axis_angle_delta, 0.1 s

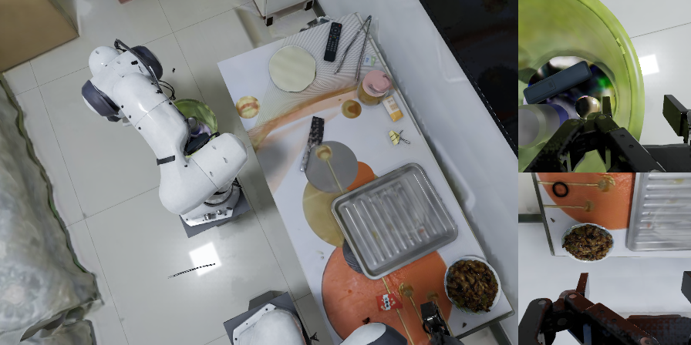R 346 -300 393, 47 2 -88, -2 100 2, 88. L -157 682 -265, 5 -43 -90, -98 17 -13, 53. Camera 53 30 1194, 9 19 -98, 91 -42 0

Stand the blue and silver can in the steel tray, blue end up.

left position: 0.9 0.8 3.3; rotation: 0.97 -0.10 0.22 0.3; gripper: 8.8
